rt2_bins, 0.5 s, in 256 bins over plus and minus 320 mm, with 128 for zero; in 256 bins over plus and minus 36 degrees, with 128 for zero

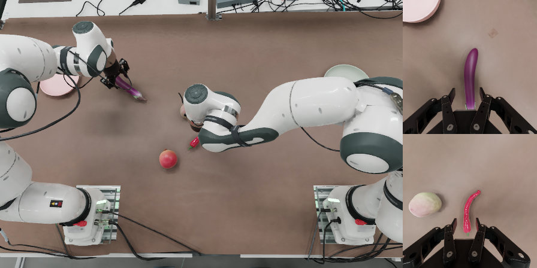R 292 58 73, 0 -2 -100, -74 -68 1, 55. L 551 431 70, 0 0 -100, 78 -62 0, 68. Camera -28 31 1059, 30 3 -95, -1 -100 -3

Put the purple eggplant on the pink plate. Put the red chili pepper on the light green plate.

0 128 128 114 129 129 127 99 128 128 121 128 128 128 60
